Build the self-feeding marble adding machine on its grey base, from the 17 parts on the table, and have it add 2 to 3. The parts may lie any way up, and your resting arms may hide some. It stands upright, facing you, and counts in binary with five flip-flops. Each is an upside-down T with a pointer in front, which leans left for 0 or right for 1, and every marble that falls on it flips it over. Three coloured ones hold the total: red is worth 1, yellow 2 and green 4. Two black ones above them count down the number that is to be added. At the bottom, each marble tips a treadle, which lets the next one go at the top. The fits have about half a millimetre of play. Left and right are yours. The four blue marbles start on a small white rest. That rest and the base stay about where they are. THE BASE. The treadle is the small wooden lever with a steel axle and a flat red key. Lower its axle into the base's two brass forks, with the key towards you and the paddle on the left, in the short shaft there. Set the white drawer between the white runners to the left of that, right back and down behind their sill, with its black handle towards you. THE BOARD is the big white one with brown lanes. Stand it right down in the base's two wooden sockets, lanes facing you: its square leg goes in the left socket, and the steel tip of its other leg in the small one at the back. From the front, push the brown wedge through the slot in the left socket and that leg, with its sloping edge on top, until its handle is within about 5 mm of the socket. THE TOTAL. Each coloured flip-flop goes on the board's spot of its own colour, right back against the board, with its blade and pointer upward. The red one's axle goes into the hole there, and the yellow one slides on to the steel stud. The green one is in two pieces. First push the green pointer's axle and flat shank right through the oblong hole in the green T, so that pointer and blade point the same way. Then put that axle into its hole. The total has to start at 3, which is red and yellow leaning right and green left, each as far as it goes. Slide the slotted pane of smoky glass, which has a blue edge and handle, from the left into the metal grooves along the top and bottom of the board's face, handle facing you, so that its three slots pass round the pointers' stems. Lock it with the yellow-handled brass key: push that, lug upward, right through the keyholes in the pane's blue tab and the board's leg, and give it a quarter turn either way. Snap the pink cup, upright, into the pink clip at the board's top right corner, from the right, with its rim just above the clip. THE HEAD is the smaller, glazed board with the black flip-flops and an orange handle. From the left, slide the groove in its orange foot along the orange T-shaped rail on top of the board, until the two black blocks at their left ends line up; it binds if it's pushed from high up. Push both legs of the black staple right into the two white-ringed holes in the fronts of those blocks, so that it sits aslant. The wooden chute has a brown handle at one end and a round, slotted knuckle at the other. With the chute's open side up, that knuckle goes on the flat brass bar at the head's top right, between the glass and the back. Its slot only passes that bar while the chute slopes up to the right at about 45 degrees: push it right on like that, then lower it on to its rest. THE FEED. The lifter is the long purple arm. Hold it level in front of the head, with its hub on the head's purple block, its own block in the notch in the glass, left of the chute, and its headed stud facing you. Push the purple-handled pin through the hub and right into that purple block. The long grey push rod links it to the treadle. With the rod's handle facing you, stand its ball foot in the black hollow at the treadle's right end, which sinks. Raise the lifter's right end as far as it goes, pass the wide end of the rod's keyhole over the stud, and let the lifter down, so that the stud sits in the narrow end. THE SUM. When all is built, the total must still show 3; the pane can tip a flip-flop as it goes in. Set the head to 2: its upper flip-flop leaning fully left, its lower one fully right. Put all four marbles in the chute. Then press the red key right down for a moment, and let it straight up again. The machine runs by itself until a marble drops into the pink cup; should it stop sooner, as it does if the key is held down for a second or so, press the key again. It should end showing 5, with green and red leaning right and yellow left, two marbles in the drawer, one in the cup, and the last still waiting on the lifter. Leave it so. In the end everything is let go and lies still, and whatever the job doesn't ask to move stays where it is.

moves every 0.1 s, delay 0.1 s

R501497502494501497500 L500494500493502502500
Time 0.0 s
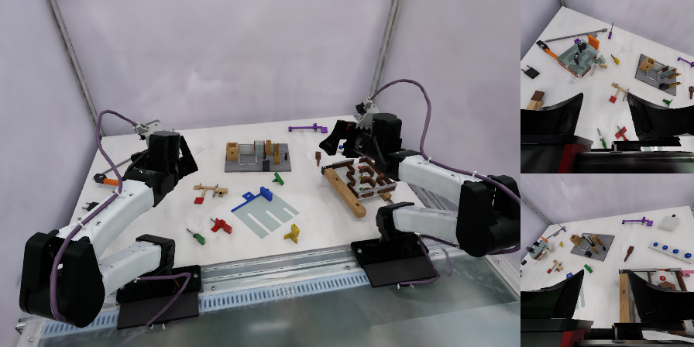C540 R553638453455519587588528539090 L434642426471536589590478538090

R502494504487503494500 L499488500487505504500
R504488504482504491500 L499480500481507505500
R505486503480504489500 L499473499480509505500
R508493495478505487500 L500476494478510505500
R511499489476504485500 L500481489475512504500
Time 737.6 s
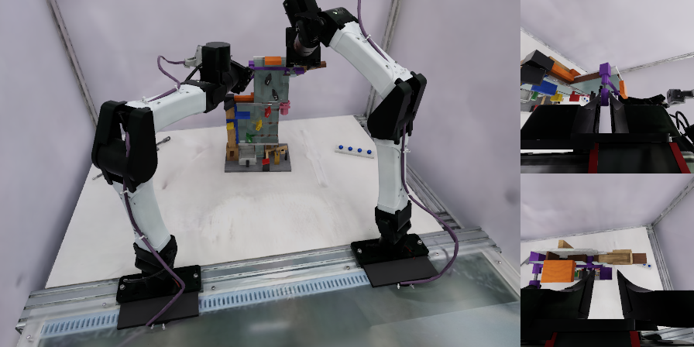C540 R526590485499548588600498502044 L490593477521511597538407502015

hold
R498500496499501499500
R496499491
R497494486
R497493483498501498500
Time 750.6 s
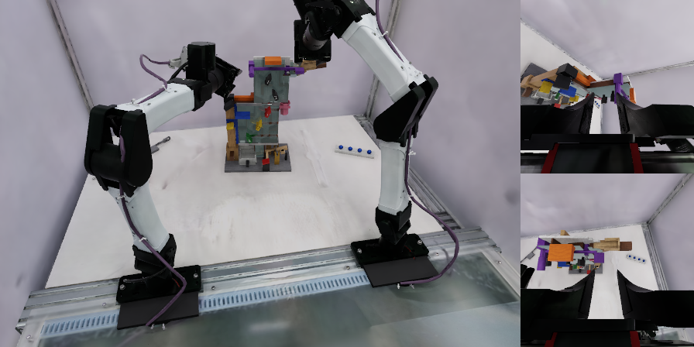C540 R531581474499547588600498502044 L477598477516521597544411512053

R506516502500495501500 L471531509491497511526
R509515501501495502500 L465530512491495511500
R511515499502494503500 L465529512491496512500
R512516498503494502500 L469526511491496511500
R515517497503494503500 L472522510492496510500
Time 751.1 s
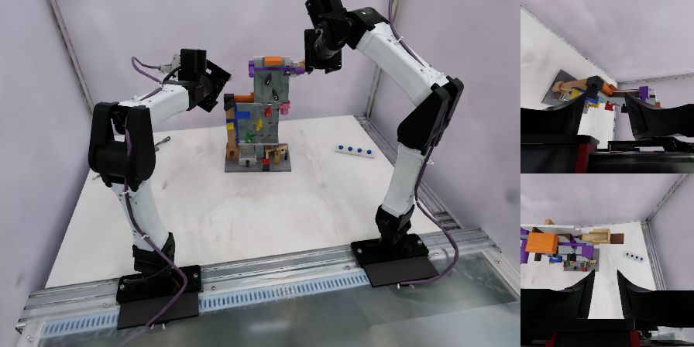C540 R539589471497549587600496505044 L464610481505533594553419526079

R517520497504493503500 L476515508494496509500
R515520498503493503500 L481507506497497507500
R516523497503492502500 L480506506497496507500
R515522497503492503500 L479506507497496506500
R515525497503492502500 L479507508497495507500
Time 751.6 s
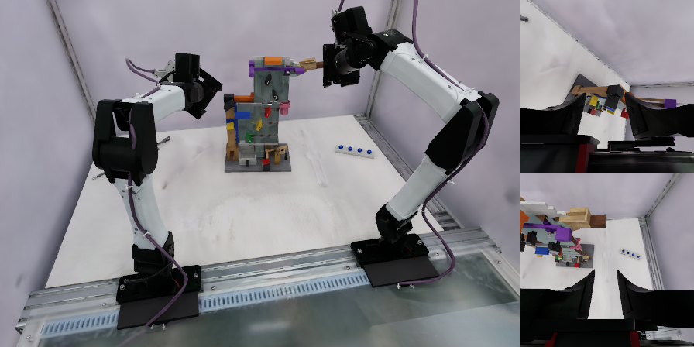C540 R549596466494548588600498508044 L457617483500540592558426533079

R516526496503491502500 L472513510495494508500
R514525496503490502500 L468518511494493510500
R515527495503490501500 L463521512492493511500
R506518500503491501500 L471515509494494509500
R504518500503491501500 L472514509494495509500
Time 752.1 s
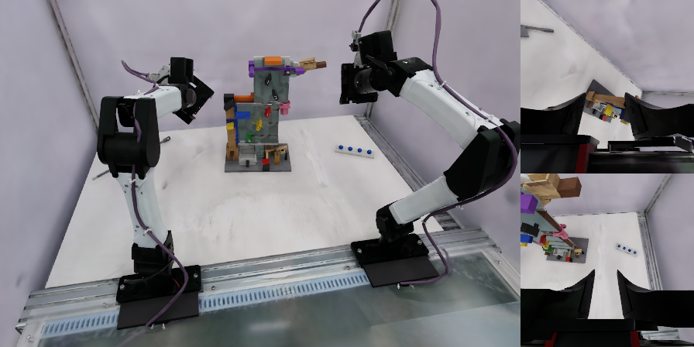C540 R562607460490547588599499512044 L445627487489549587562435544079

R504519500503490501500 L471514509494495509500
R510527497502491501500 L465518511493494511500
R506520498502492500500 L471514509495494509500
R501514500503492501500 L470517508494494509500
R497512502503492501500 L470516509493495510500
